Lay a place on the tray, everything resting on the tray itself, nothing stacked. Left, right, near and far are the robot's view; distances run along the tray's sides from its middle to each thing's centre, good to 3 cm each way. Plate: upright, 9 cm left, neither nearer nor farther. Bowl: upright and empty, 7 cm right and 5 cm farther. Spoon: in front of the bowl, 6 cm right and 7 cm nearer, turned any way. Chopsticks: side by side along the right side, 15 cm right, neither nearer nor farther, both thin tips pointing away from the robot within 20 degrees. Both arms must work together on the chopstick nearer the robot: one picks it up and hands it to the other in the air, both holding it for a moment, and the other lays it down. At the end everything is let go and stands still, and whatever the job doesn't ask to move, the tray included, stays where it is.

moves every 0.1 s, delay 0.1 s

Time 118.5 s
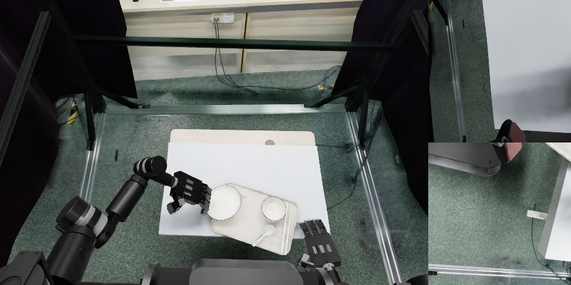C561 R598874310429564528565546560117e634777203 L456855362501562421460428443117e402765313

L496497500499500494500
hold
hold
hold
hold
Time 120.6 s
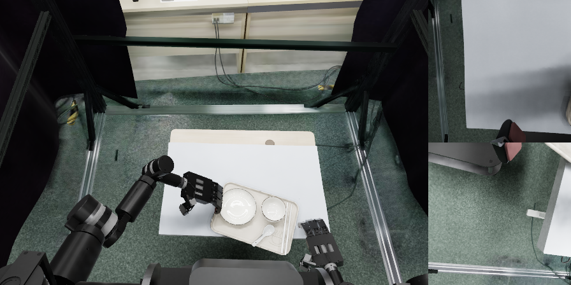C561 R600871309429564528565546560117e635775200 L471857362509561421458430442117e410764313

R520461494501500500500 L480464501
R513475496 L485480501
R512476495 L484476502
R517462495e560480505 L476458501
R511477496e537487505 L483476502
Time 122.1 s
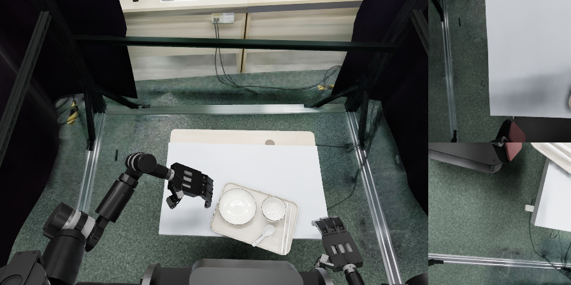C561 R609851305429564528565546561117e655766195 L460837363509561421458430442117e394767311

hold
hold
hold
hold
hold
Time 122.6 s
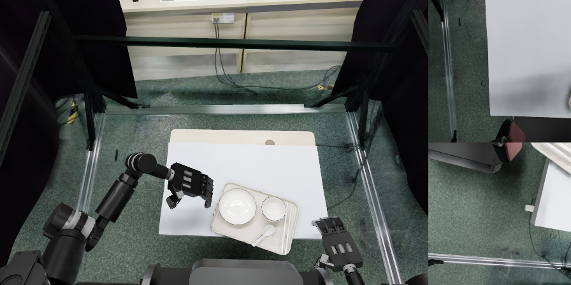C561 R609851305429564528565546561117e655766195 L460837363509561421458430442117e394767311

done
